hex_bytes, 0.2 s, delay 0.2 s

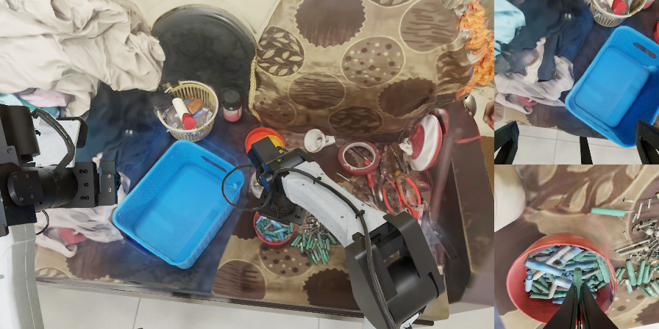R 67 799 267, 3 100 -1, 93 -3 -36, 5. L -278 542 245, -1 88 48, 100 0 3, 98. Camera 858, -1 89 45, 100 2 0

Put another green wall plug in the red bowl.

7FA804813800800800FFF800800800800800800000
